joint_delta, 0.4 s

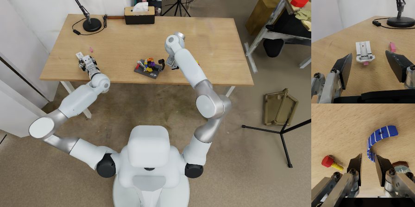R joints -93 -80 65 64 34 30 -77, 626 -193 47, 42 -27 -87, 53 85 0, 22. L joints 106 32 -86 -105 -126 3 -74, 642 442 64, 80 56 -22, 58 -82 0, 55. Camera -131 -18 877, 48 -1 -88, 0 -100 1

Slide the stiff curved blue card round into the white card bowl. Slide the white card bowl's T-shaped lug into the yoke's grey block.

R500500500500500500500499 L490513535512482477506501
